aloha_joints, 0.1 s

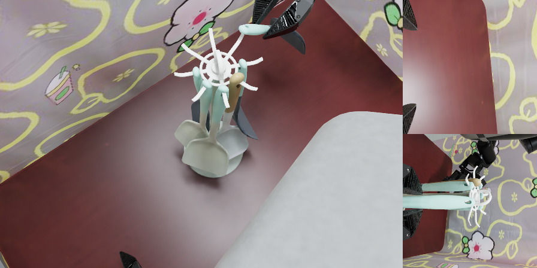R joints 70 -104 -52 -95 -73 -21 78, 371 -211 361, -19 93 -31, 98 20 0, 19. L joints 59 14 4 -143 10 26 2, 264 234 81, 79 -10 -60, -15 -99 -2, 92. Camera 159 57 874, 24 -17 -96, -58 -81 0
[1.029, 0.244, 0.069, -2.489, 0.179, 0.456, 0.035, 1.00, 1.227, -1.809, -0.913, -1.660, -1.272, -0.365, 1.356, 0.20]

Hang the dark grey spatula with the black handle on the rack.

[1.029, 0.244, 0.069, -2.489, 0.179, 0.456, 0.035, 1.00, 1.282, -1.829, -0.898, -1.653, -1.304, -0.438, 1.337, 0.00]
